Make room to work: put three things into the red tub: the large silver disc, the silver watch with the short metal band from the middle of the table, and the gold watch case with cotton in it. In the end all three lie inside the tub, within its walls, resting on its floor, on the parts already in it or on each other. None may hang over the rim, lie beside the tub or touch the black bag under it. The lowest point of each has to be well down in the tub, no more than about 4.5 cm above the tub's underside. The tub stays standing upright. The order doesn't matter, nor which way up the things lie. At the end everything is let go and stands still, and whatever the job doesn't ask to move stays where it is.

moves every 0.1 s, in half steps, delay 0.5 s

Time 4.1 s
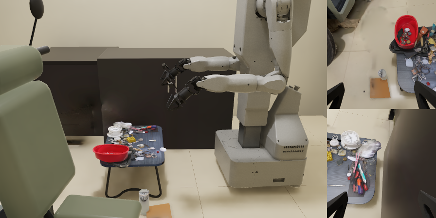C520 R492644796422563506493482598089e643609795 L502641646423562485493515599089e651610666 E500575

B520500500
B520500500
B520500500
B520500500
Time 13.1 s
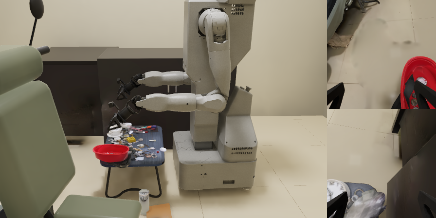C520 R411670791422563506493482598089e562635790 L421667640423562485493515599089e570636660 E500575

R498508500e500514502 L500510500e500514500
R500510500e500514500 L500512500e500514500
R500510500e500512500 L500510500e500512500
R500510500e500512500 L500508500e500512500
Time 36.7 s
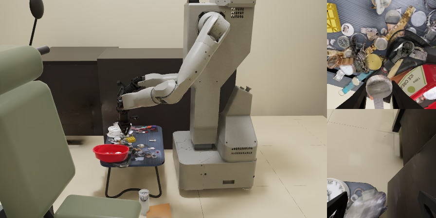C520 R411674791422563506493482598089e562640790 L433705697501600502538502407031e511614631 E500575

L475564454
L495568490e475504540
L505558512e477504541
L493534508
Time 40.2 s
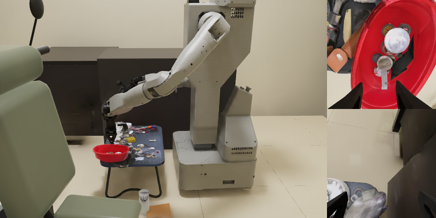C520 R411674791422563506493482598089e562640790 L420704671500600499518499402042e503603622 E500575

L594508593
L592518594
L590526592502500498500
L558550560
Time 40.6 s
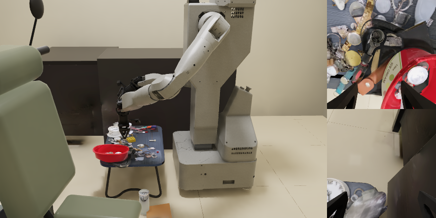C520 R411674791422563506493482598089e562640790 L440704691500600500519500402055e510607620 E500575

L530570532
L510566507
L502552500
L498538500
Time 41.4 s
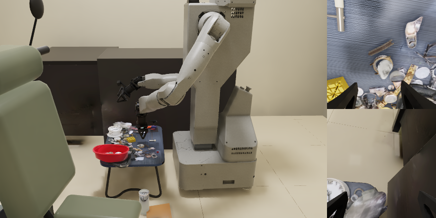C520 R411674791422563506493482598089e562640790 L462718711501600500519500402055e516617630 E500575

L502504502
L502504502
L502504502
L502504502
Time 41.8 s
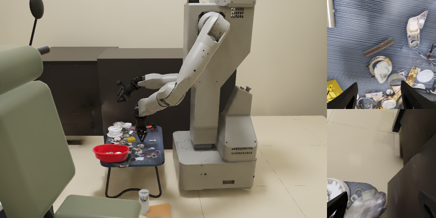C520 R411674791422563506493482598089e562640790 L461722711500600500520500402055e516618632 E500575

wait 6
L498520500500494500500
L496538500500490500500
L500548500500492500500
L502548500
L502538500
L500530498
L498518500
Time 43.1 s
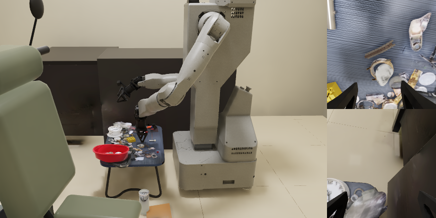C520 R411674791422563506493482598089e562640790 L461725711500600500523500403055e516619633 E500575

L498512498
L498506500500498500495
L498504498500498500495
L498504500500500500490
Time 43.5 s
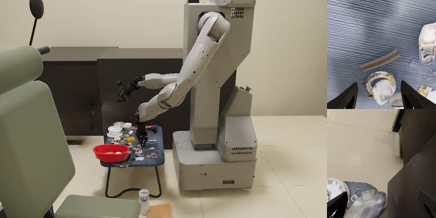C520 R411674791422563506493482598089e562640790 L461732711500600501524501403055e517621637 E500575

L500504500500500500490
L500504502500498500490
L498504502502500500490
L500504502502500500495
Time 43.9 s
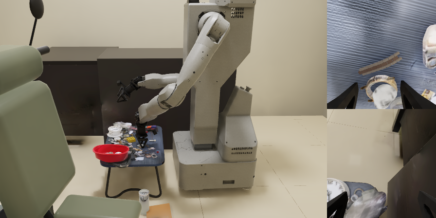C520 R411674791422563506493482598089e562640790 L461733711500600500524500403051e517621638 E500575

L500504502500500500495
L500490502500500500495
L500476502500500500505
L500466498
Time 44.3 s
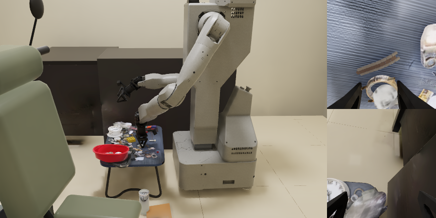C520 R411674791422563506493482598089e562640790 L461733711501600500524499403044e517621638 E500575

L497464492
L493480483
L491494483
L497500488
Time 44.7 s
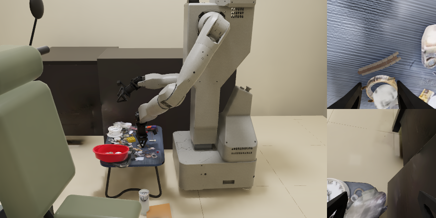C520 R411674791422563506493482598089e562640790 L462731713501600501524501403044e517621637 E500575

L499502490
L499502490
L499502490
L501504492
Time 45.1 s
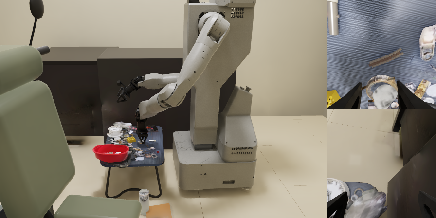C520 R411674791422563506493482598089e562640790 L462727713501600502524501403044e517620635 E500575

L498502494
L498502496
hold
hold
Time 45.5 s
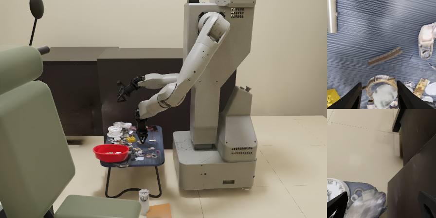C520 R411674791422563506493482598089e562640790 L462726713501600501524501403044e517620635 E500575

hold
hold
hold
hold
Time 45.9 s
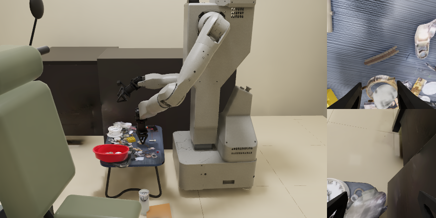C520 R411674791422563506493482598089e562640790 L462726712501600500524500403044e517619634 E500575

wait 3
L500482502
L500460500
L486424493
L473398482
R500504500 L437414452
L411442426
L398476407
L396496405
L396504409
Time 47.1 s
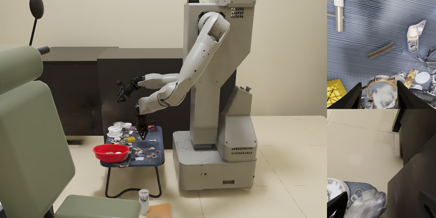C520 R411674791422563506493482598089e562640790 L461713711502600500524499403044e515616629 E500575

L397502415
L397502415
L393498415
L395506421
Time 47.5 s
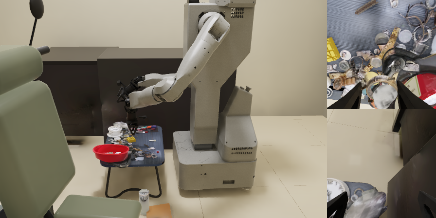C520 R411674791422563506493482598089e562640790 L445705698501600501524500403044e511609623 E500575

L397514427
L427542451
L458566475
L490570503
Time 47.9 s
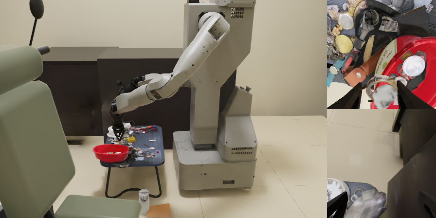C520 R411674791422563506493482598089e562640790 L423705677502600500525500403044e503604624 E500575

L507564517
L505546516
L501536508
L500520506502500500514
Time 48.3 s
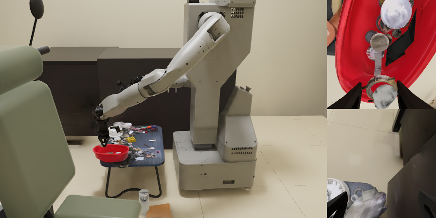C520 R411674791422563506493482598089e562640790 L405711663499600500526501403044e496602633 E500575

L502510502500500500512e493498508
L504506504500502498507
hold
R500504500 L494500504
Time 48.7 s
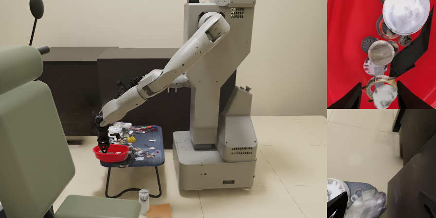C520 R411674791422563506493482598089e562640790 L407720665500600501525500403044e494605643 E500575

L496502502
L502506502
L502506502
L502504502
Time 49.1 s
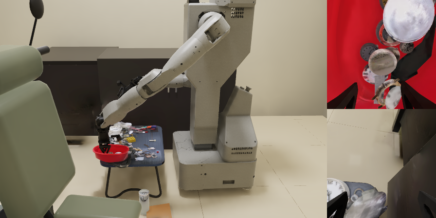C520 R411674791422563506493482598089e562640790 L408722665501600500524500403055e493605646 E500575

L502504502
R502504500
hold
hold
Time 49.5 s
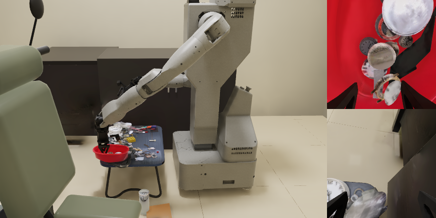C520 R411674791422563506493482598089e562640790 L407722665501600501525501403055e493604646 E500575

L500504500
L500504500
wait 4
L500488500
L500472500
L502442502
L503420484
L511412479
L520414477
L521438485e511464425
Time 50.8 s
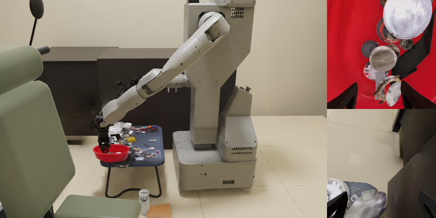C520 R411674791422563506493482598089e562640790 L408720667502600500523500403055e493604643 E500575

L515458491e503468448
L503478488
L494488500
hold
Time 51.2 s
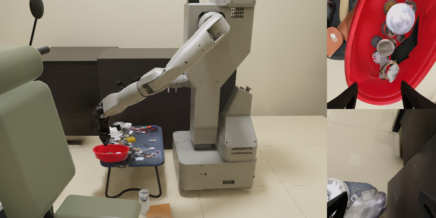C520 R411674791422563506493482598089e562640790 L410702667501600500524500403055e496598627 E500575

hold
L502504500
L502504502
L502504502
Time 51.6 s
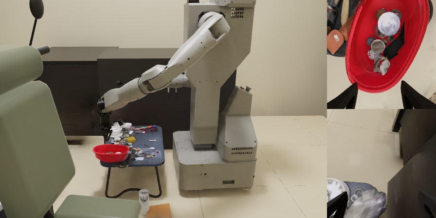C520 R411674791422563506493482598089e562640790 L412696665501600500524500403055e497594619 E500575

L500506500
L500506498
L502504500
L500504498
L500504498
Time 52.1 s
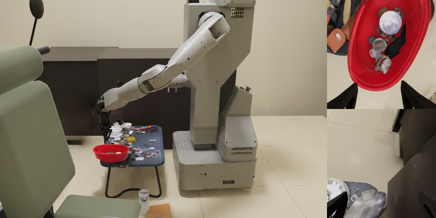C520 R411674791422563506493482598089e562640790 L412696665501600500524500403055e497594619 E500575

hold
hold
hold
hold
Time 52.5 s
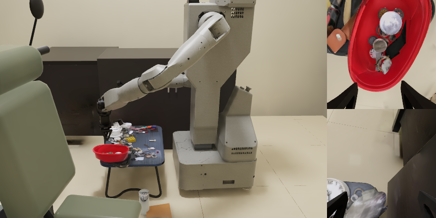C520 R411674791422563506493482598089e562640790 L412696665501600500524500403055e497594619 E500575

hold
hold
hold
hold
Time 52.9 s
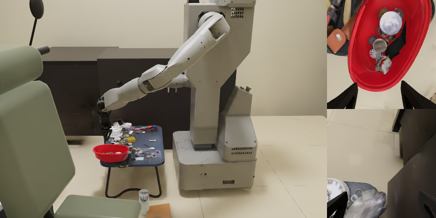C520 R411674791422563506493482598089e562640790 L412696665501600500524500403055e497594619 E500575

hold
hold
hold
hold
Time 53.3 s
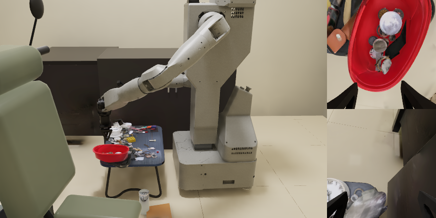C520 R411674791422563506493482598089e562640790 L412696665501600500524500403055e497594619 E500575

done
